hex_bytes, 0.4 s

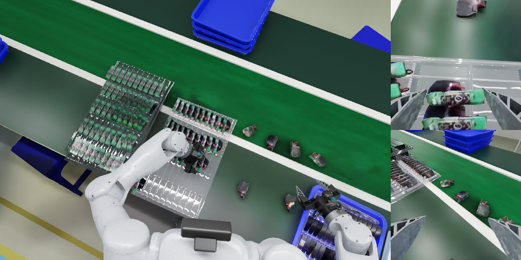R 442 1036 160, -25 56 79, 95 -1 30, 82. L 37 1211 280, 51 84 -17, -32 0 -95, 76. Camera 1258, 1 94 35, 100 -1 0

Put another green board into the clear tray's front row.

8008008008008008000278B98046677F57FE80146C
